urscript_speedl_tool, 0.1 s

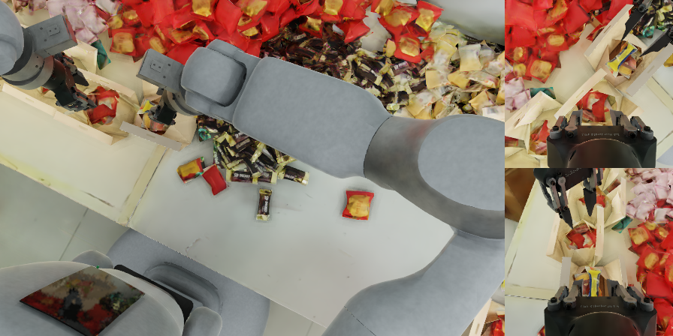R -185 840 254, -47 87 17, 33 0 94, 37. L -309 841 271, 13 99 5, 37 0 -93, 45. Camera 960, 0 99 15, 100 0 0

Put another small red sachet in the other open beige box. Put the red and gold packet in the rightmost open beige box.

speedl(in_tool([-0.107, -0.017, -0.054, 0.00, 0.02, -0.02]), a=5) # right
rq_move(94) # right
speedl(in_tool([0.044, 0.063, 0.007, -0.07, -0.02, 0.45]), a=5) # left
rq_move(125) # left
